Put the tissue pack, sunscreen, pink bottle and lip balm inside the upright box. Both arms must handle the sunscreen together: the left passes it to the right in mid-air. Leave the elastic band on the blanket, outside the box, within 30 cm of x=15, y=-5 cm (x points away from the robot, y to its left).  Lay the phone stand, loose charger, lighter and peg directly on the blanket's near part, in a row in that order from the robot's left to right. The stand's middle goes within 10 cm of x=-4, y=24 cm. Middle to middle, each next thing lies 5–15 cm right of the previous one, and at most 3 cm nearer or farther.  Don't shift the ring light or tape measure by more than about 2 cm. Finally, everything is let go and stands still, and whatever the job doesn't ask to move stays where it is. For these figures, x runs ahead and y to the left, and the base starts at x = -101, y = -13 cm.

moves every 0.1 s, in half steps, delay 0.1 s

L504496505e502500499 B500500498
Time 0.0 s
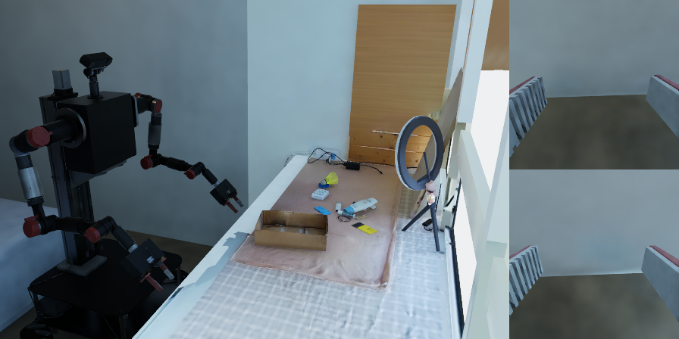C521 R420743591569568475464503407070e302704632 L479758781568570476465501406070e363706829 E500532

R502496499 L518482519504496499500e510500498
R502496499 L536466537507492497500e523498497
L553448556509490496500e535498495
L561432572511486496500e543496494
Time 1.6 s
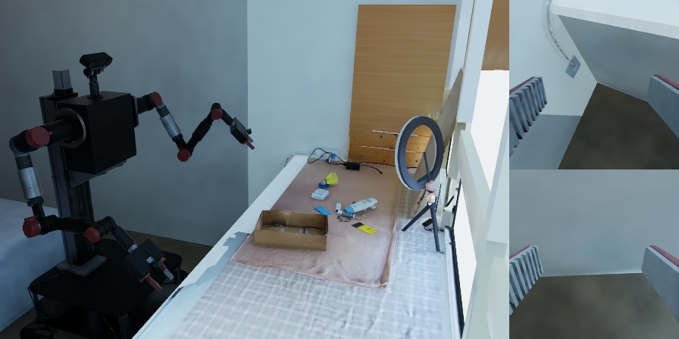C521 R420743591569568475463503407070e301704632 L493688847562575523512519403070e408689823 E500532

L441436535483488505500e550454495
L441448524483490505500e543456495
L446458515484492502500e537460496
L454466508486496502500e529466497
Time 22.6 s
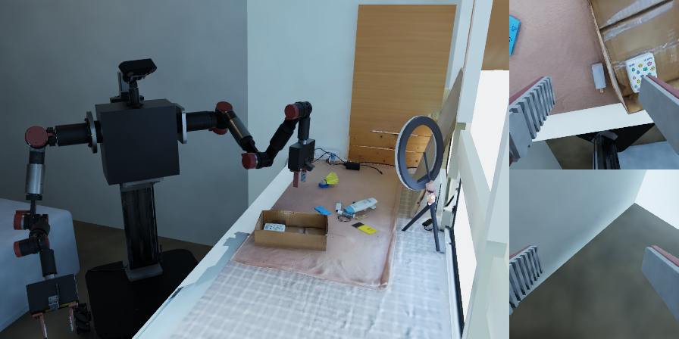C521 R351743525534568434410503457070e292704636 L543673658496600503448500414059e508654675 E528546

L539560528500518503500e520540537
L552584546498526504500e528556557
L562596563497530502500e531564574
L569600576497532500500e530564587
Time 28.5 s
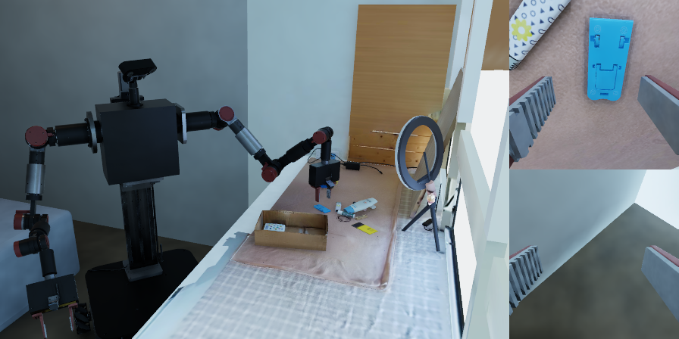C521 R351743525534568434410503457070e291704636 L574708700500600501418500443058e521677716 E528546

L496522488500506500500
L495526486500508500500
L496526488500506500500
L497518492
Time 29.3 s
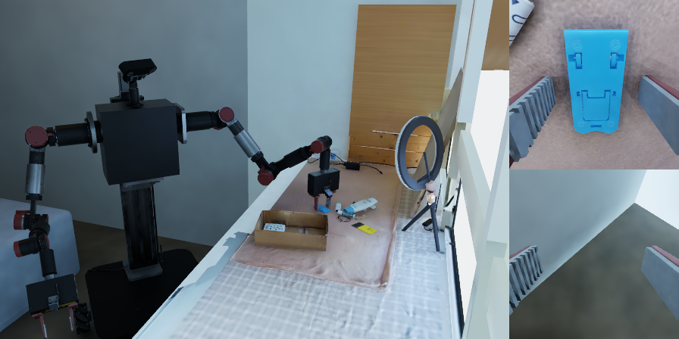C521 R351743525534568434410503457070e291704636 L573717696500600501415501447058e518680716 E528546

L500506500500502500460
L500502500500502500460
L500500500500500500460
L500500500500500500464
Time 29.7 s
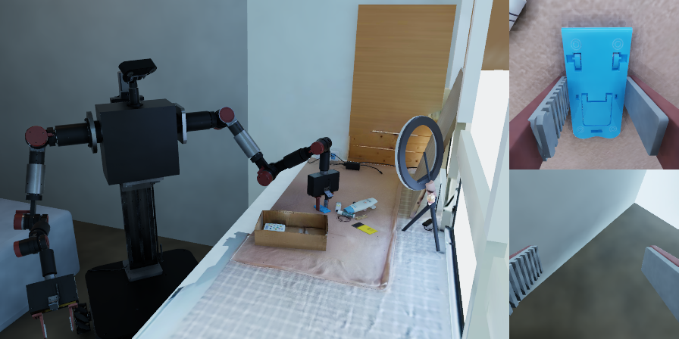C521 R351743525534568434410503457070e291704636 L573718696500600501415501448036e517681717 E528546

L500500500500500500466
L500500500500500500466
L500500500500500500466
L500482500
L500464500
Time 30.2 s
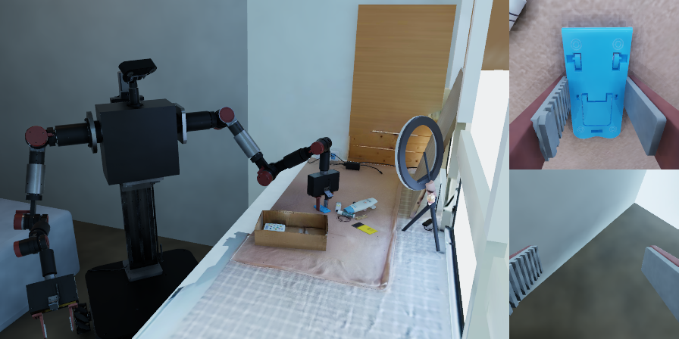C521 R351743525534568434410503457070e291704636 L573718697500600501415500448035e518681717 E528546

L505456524500488500490
L510452550500476500490
L512450559500472500490
L512450559500472500490
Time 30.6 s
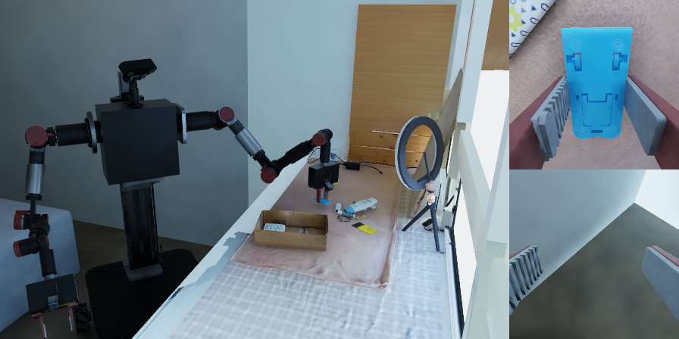C521 R350743525533568434410503457070e291704636 L574709703499600501421500439035e521678717 E528546

L508470534500484500490
L503492508
hold
hold
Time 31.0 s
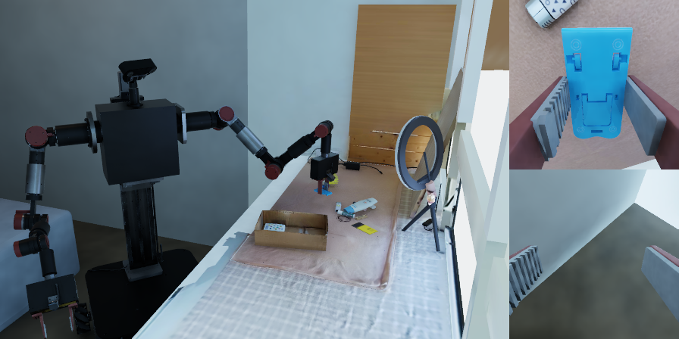C521 R351743525534568434410503457070e291704636 L575703710499600501427500431035e523675719 E528546

hold
L503504518499492498490e498504504
L506516561497472500490e492512516
L504530609500450500490e488520527
L497538635501440502490e486522531
L488534627503444500490e487520530
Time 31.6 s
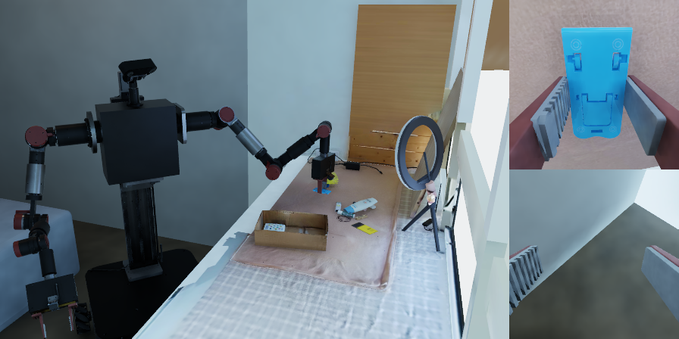C521 R350743525533568434410503457070e291704636 L575708724499600500447499415035e522677721 E528546

L486522585503462500490e490514520
L494510535500486500490e496506508
L500502507
hold
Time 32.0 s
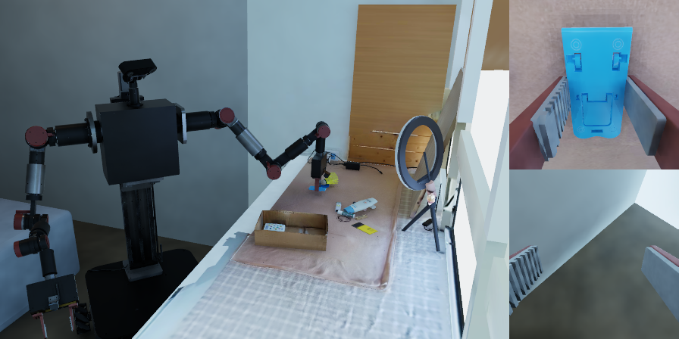C521 R351743525534568434410503457070e292704636 L573712740499600501467500405035e520680726 E528546

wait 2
L500512500
L499524498
L499528498
L497526500
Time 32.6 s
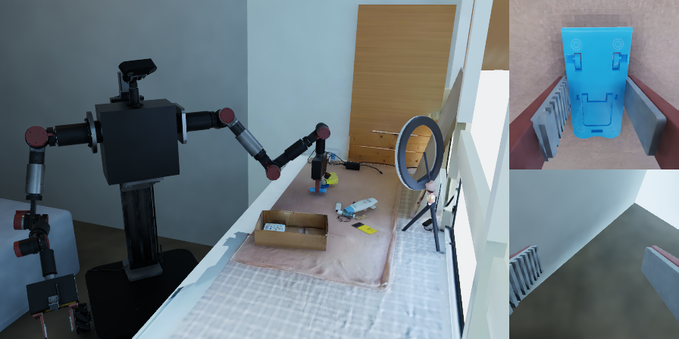C521 R351743525534568434410503457070e292704636 L574714740500600500467500405035e519681726 E528546

L498518501
L500512500
L500506500503500500518
L500502500503500500518
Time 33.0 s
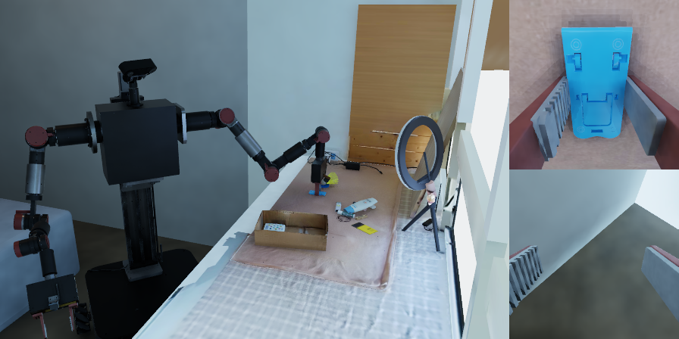C521 R351743525534568434410503457070e292704636 L573718740500600501467500405036e517683726 E528546

L500500500500500500515
hold
hold
hold
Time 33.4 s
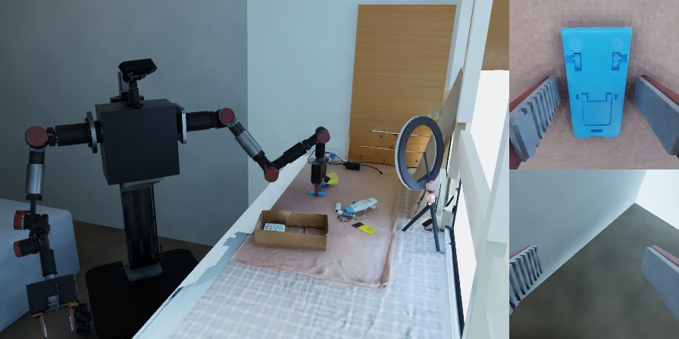C521 R351743525534568434410503457070e292704636 L573718740499600501467501405052e517683726 E528546

hold
L500482500
L500464500
L498454474500500500482
L496452448499498498482
L495452439499498498490
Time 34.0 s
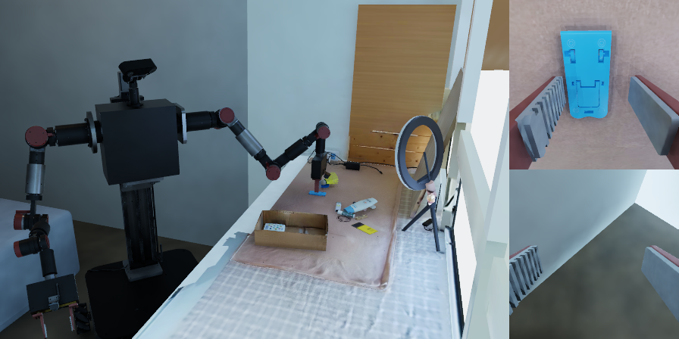C521 R351743525534568434410503457070e292704636 L573712738499600501468501405044e519680724 E528546

L493452440499498498500
L496472465
L500492490
hold
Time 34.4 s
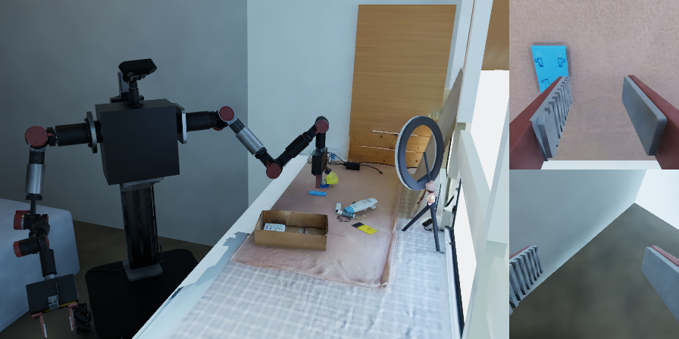C521 R351743525534568434410503457070e291704636 L572703727501600501469501405035e521676717 E528546

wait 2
L499500496e499502498
L498498481e498502497
L497496462499498498500e495504494
L492494446498498497500e492506489
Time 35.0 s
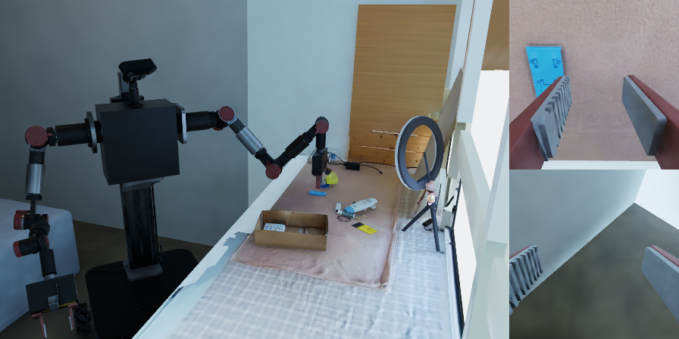C521 R350743525534568434410503457070e291704636 L572703724501600501470501405035e521677716 E528546

L484492429496500498500e489508486
L476490415496500498500e488508481
L468490407496500498500e487508480
L457490400494502499500e486508478
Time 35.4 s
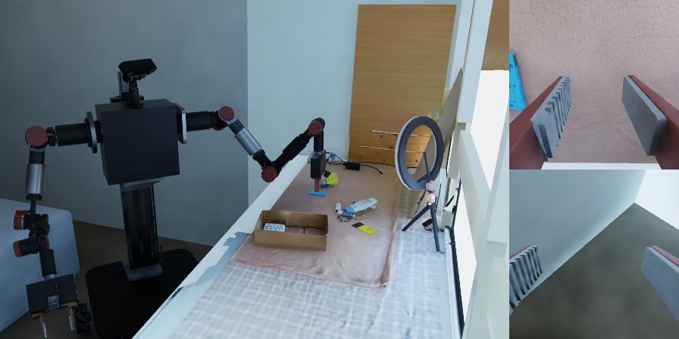C521 R351743525534568434410503457070e291704636 L568701708503600498472499404035e519678713 E528546

L448492397494504499500e485508476
L436492398494504502500e484508475
L427492402495504504500e484506475
L421494412498506504500e484506475
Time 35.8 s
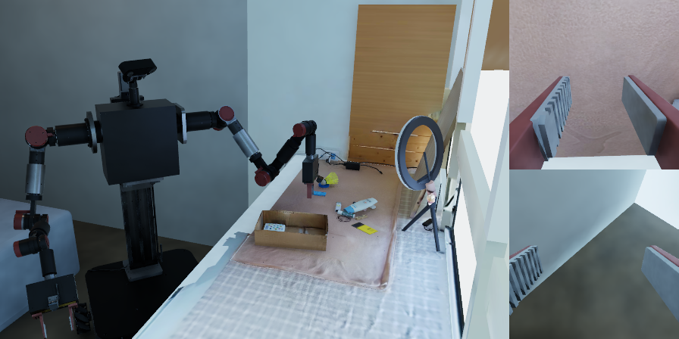C521 R351743525534568434410503457070e291704636 L558699689503600495471496404035e516680709 E528546

L417494422498508504500e482506476
L417494432498508504500e482506476
L422496443499508506500e483504478
L430496457499506506500e486504481
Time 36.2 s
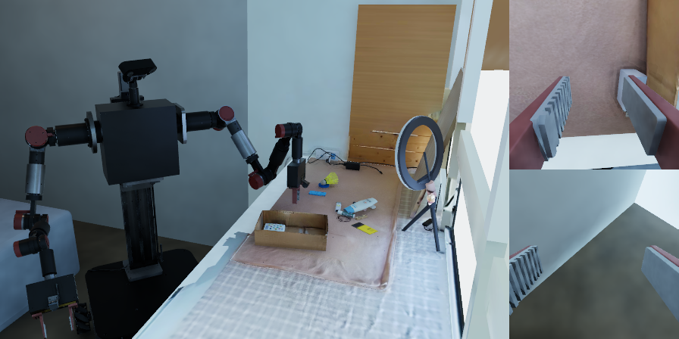C521 R351743525534568434410503457070e291704636 L539698671499600493468493406035e512681704 E528546

L442496469500506503500e489504486
L456498478e492502489
L476500488e495502494
L492500496e499500498
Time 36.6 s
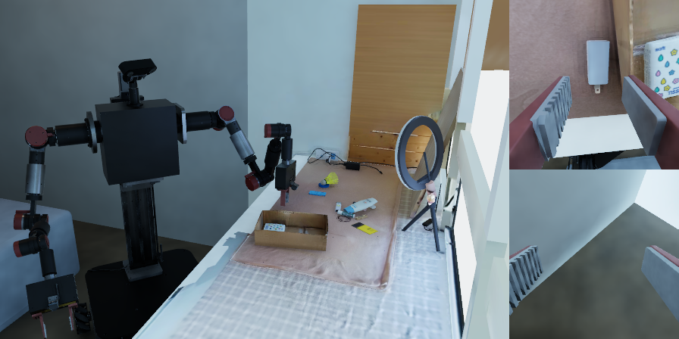C521 R351743525534568434410503457070e291704636 L529697665497600493465492407035e510681701 E528546

hold
hold
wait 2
L500506510486500508500
L499512518471498514500
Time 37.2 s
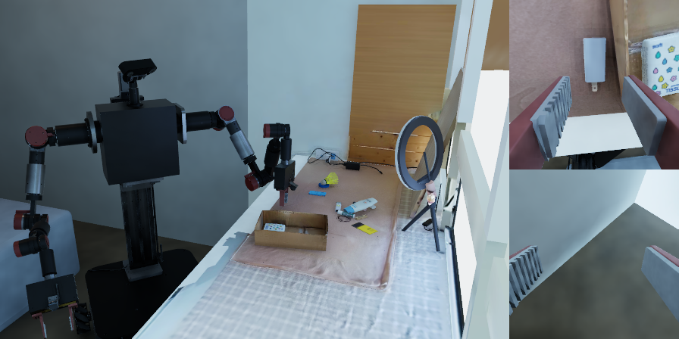C521 R350743525533568434410503457070e291704636 L528697664496599490465490407035e510682701 E528546

L498508514482498509500
L497514502e508510534
L499524496e510510540
L498530497
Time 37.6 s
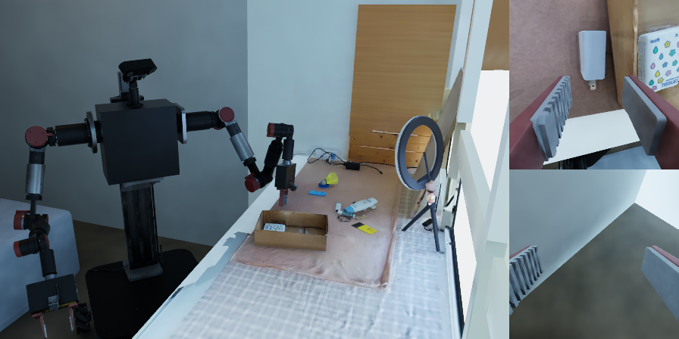C521 R351743525534568434410503457070e292704636 L527700666491598480466478408035e508686707 E528546

L496528495
L496528495
L498522497e503508528
L498522497e506506531
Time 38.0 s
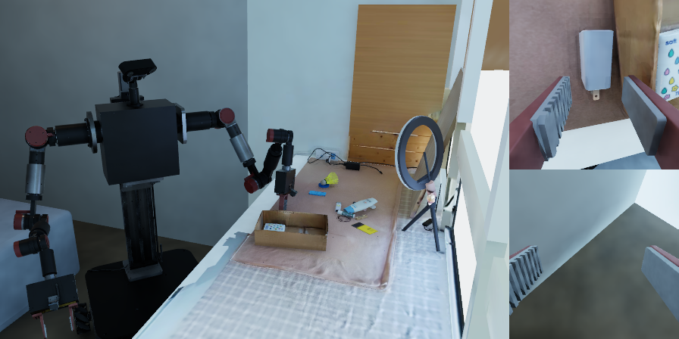C521 R351743525534568434410503457070e292704636 L527706665491598480466478408035e508688712 E528546

L500526497
L499530498
L498530497
L499518498
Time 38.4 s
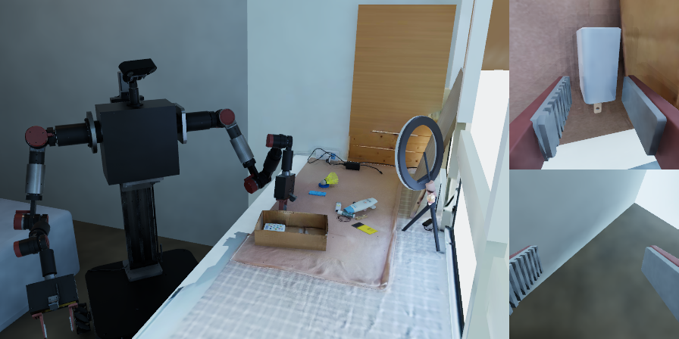C521 R351743525534568434410503457070e291704636 L527711664491598480466478408035e507690717 E528546

L499510498
L499508498
L500506500500500500493
L500502500500500500493
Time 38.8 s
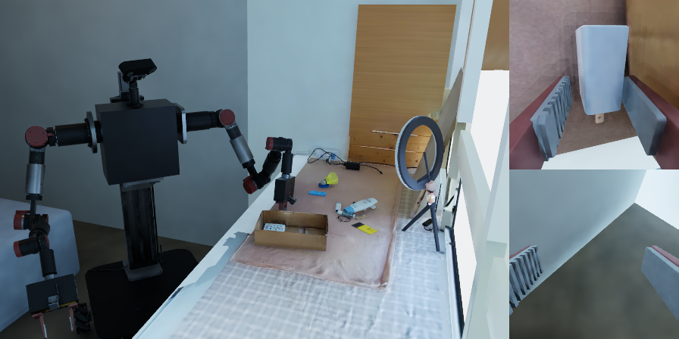C521 R351743525534568434410503457070e291704636 L527713664491598480466478408035e506691718 E528546

L500500500500500500486
L500500500500500500486
L500500500500500500486
L500500500500500500493
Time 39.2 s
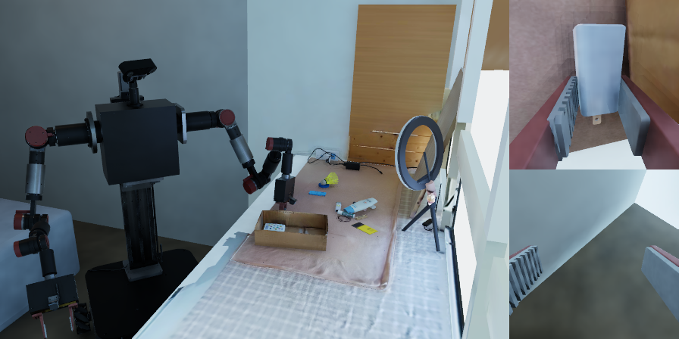C521 R351743525534568434410503457070e291704636 L527713664491598480466478408025e506691718 E528546

L500500500500500500493
L502484506500500500493
L505468514
L510462523
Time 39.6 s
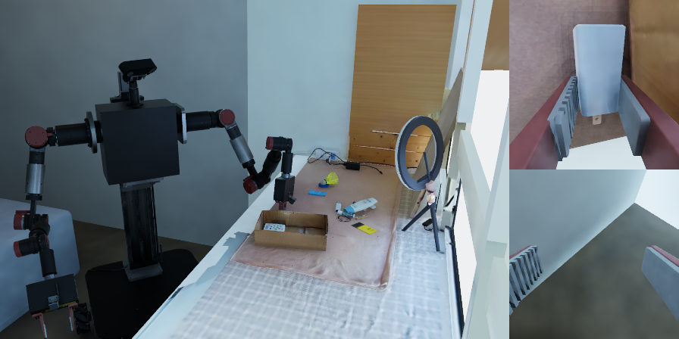C521 R351743525534568434410503457070e291704636 L526713665491598481466479408025e507691718 E528546

L512458529
L526444535502498499490
L539434538504498499490e559452506
L543428540506498501490e568442514
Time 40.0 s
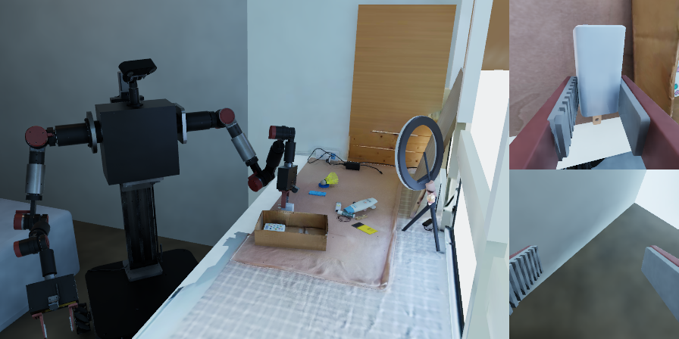C521 R351743525534568434410503457070e291704636 L530701672491598481467480408025e512686716 E528546

L544428542506498501490
L525458524
L506488505e512488509
Le506498511
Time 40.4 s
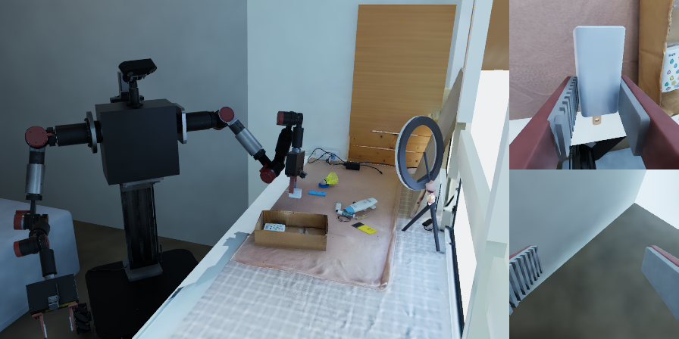C521 R351743525534568434410503457070e291704636 L537690678491598484468482407025e522676717 E528546

hold
hold
hold
L505504504e501502504
L519514518502500499490e500504517
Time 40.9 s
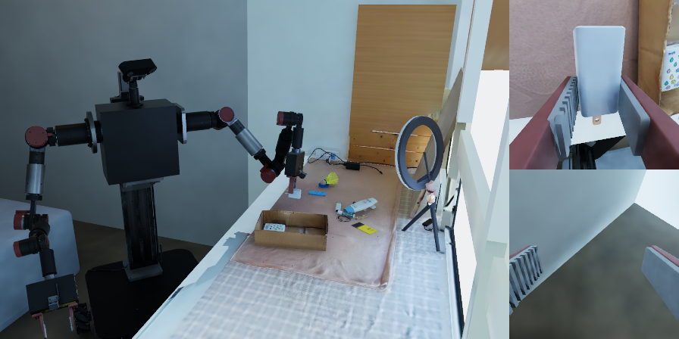C521 R351743525534568434410503457070e291704636 L537690678491598484468482407025e523676719 E528546

L535526536504498499490e500508533
L550536557506496498490e498512544
L562542573508496497490e498512554
L569544588509498496490e497510560
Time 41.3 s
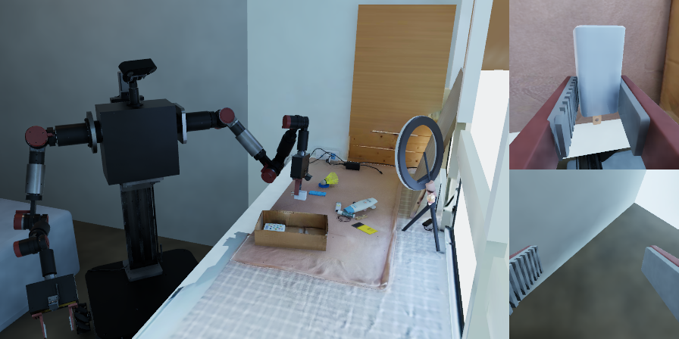C521 R351743525534568434410503457070e291704636 L545696687492599487468485406025e522678725 E528546

L568542601511498494490e497506562
L564534605512498493490e497504560
L559528606512500493490e496500555
L548520594512500493490e496498545
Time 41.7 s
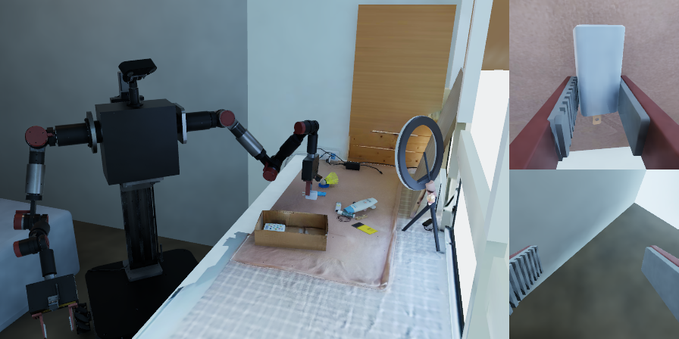C521 R351743525534568434410503457070e291704636 L559704708496600495467494406025e521679737 E528546

L535514574511500494490e498498534
L521508544506500498490e498498521
L507502520e500498510
L501500504
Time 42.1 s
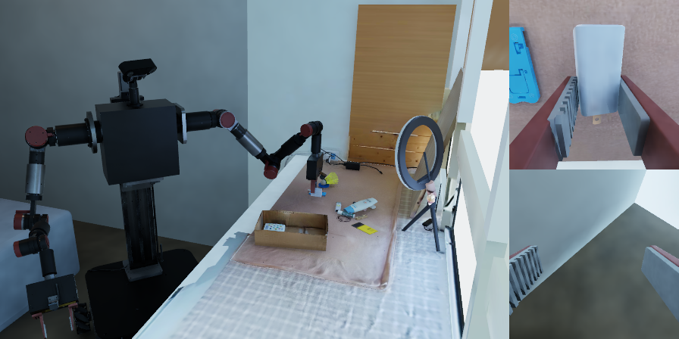C521 R351743525534568434410503457070e291704636 L566707721499600501467500405025e521679744 E528546

hold
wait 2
L502512499
L502524499
L500528500
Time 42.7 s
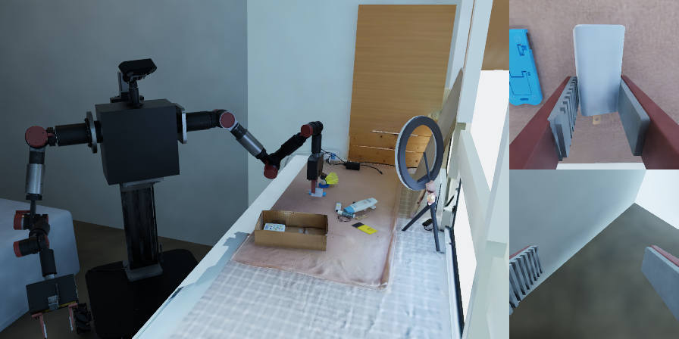C521 R351743525534568434410503457070e291704636 L566708721499600501468500405025e521679745 E528546

L500526500502500499490
L500518500
L500510500
L500504500500500500515
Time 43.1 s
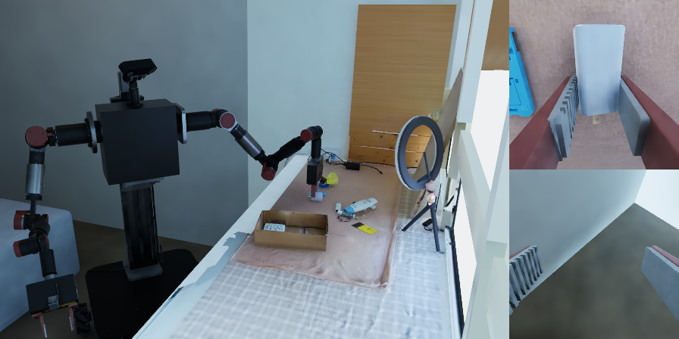C521 R351743525534568434410503457070e291704636 L566712721500600501468501405025e518681745 E528546

L500502500500500500515
L500500500500500500509
hold
hold
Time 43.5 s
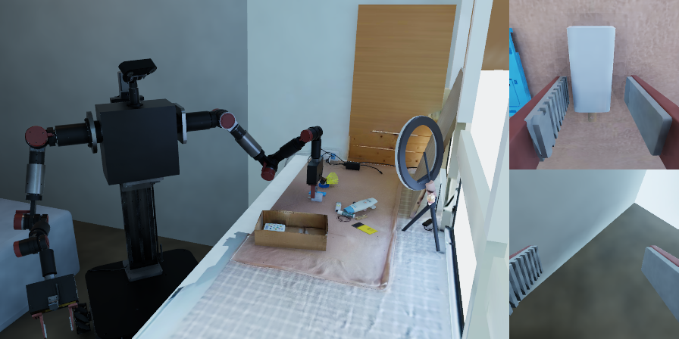C521 R351743525534568434410503457070e291704636 L566712721500600501468501405039e519681745 E528546

hold
L500482500
L500464500
L500464500
L500470500
L508444494497490500506
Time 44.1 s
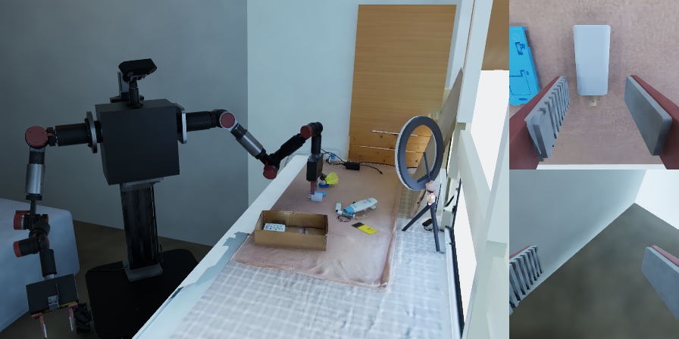C521 R351743525534568434410503457070e291704636 L566707721499600502467501405039e521679744 E528546

L517416490494478499506
L514444492496484498500e529464496
L503484498e509486508
hold
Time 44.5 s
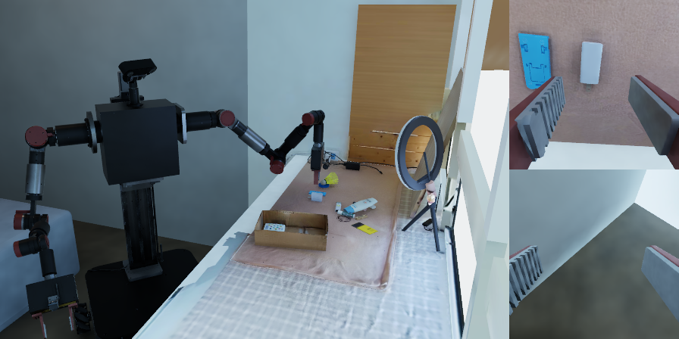C521 R351743525534568434410503457070e291704636 L568695720501600499478499403045e527672742 E528546

hold
hold
L503500498500496500500e500498497
L511502494498486501500e503500490
L520508490496472501500e501500482
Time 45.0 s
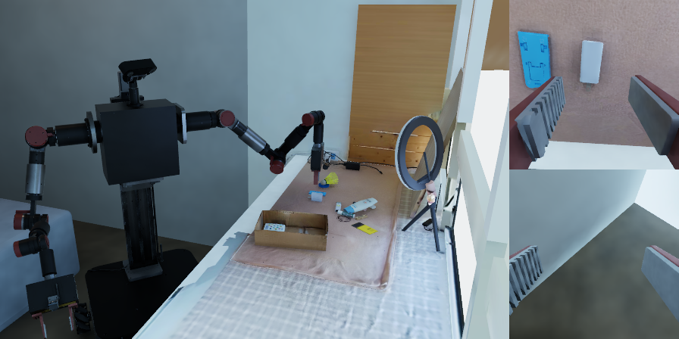C521 R351743525534568434410503457070e291704636 L569695720500600499480499402045e527672742 E528546

L530510483493458500500e501502472
L536512478494446502500e502500463
L539516476494438502500e504496455
L541518474492434503500e503496450
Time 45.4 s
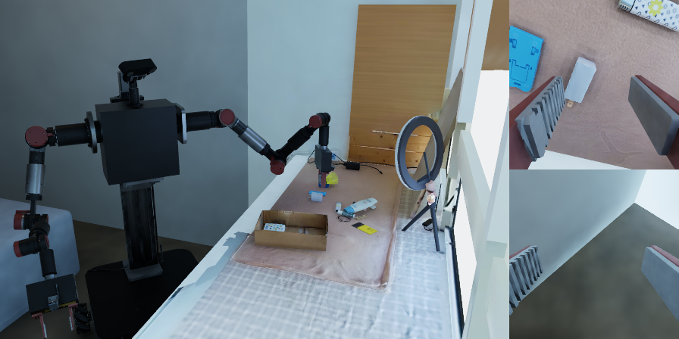C521 R351743525534568434410503457070e291704636 L575698716500600495515495401045e527672735 E528546

L541520472495430506500e504490445
L540520470498430507500e504486442
L536518468499432506500e503484440
L530516470502436506500e502480443
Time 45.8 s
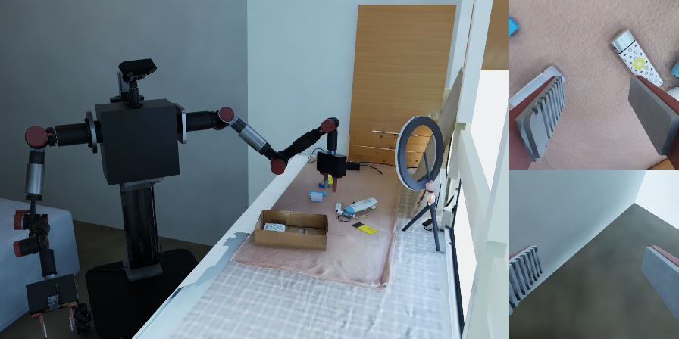C521 R351743525534568434410503457070e291704636 L583702711500600493563494423045e528670724 E528546

L526514468504440505500e501476444
L522510469505446504500e500476447
L518508471507454502500e500474453
L516504475507460502500e500476460
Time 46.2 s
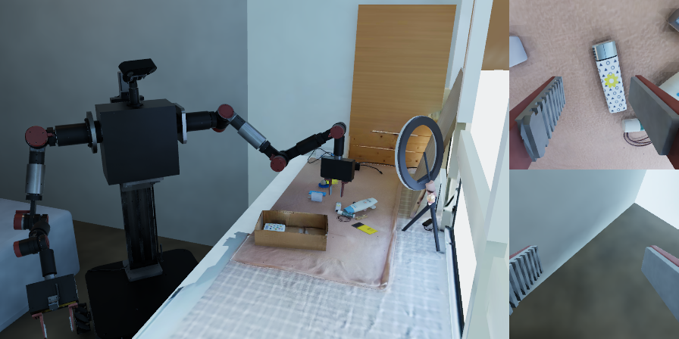C521 R351743525534568434410503457070e291704636 L588705704499600496590499457045e528665713 E528546

L512502479506470501500e500478467
L508500484504478499500e499484476
L504500489503488500500e499492486
L502500496e501496494
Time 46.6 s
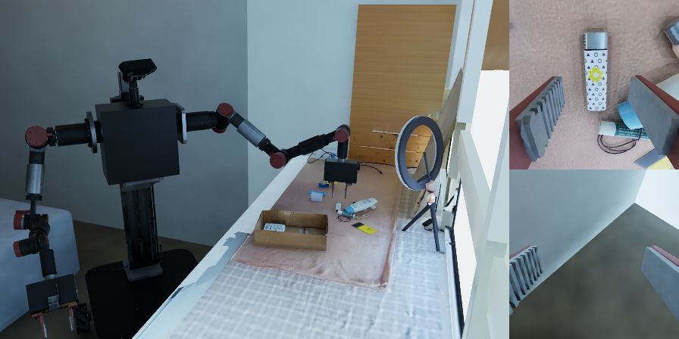C521 R351743525534568434410503457070e291704636 L590706700499600500597501477045e529661707 E528546

hold
hold
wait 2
L499512498
L499524496
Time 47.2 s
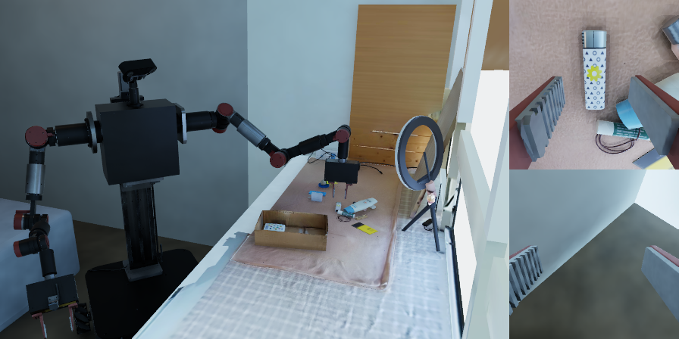C521 R351743525534568434410503457070e291704636 L590706700499600500597501478045e529660706 E528546

L498528497
L498528497499498498500
L498530497
L498520497
